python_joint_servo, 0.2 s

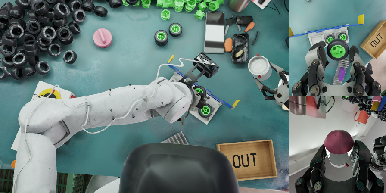R joints 0 -17 -43 -84 143 6 51, 458 -315 213, 70 70 -15, -70 64 -31, 60. L joints 26 -79 -15 -97 26 36 -63, 379 -119 204, 26 -44 -86, -65 -74 18, 49. Camera 167 31 1299, 17 1 -99, 7 -100 0
right.servo_j([-0.002, -0.297, -0.752, -1.469, 2.488, 0.107, 0.888])
right.gripper.move(0.060)
left.servo_j([0.455, -1.372, -0.256, -1.685, 0.457, 0.637, -1.098])
left.gripper.move(0.049)

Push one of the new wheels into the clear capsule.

right.gripper.move(0.019)
left.servo_j([0.420, -1.473, -0.322, -1.597, 0.424, 0.614, -1.082])
left.gripper.move(0.007)
